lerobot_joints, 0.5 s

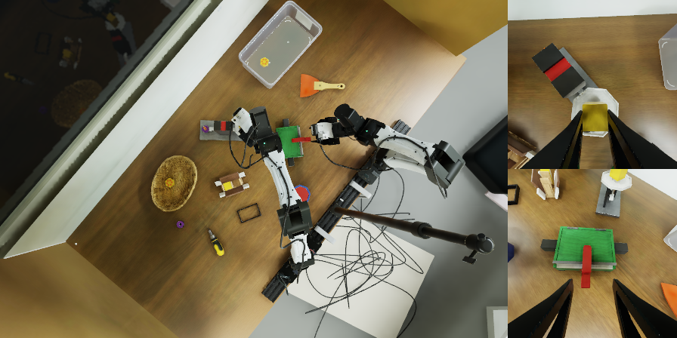R joints 3 63 25 -11 -28 -35, 270 -151 104, 53 50 -68, 73 -68 7, 49. L joints -33 127 109 -42 -17 -27, 488 -2 131, 55 -1 -83, -3 -100 0, 28. Camera 314 157 1424, 4 -5 -100, -77 -64 0
{"right_j1.pos": 2.9, "right_j2.pos": 63.4, "right_j3.pos": 24.6, "right_j4.pos": -11.0, "right_j5.pos": -27.8, "right_j6.pos": -35.1, "right_grip.pos": 53, "left_j1.pos": -33.2, "left_j2.pos": 127.5, "left_j3.pos": 108.8, "left_j4.pos": -42.2, "left_j5.pos": -16.8, "left_j6.pos": -26.6, "left_grip.pos": 31}

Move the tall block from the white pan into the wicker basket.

{"right_j1.pos": 2.9, "right_j2.pos": 63.4, "right_j3.pos": 24.6, "right_j4.pos": -11.0, "right_j5.pos": -27.8, "right_j6.pos": -35.1, "right_grip.pos": 53, "left_j1.pos": -33.2, "left_j2.pos": 126.8, "left_j3.pos": 108.8, "left_j4.pos": -42.2, "left_j5.pos": -16.9, "left_j6.pos": -26.6, "left_grip.pos": 58}
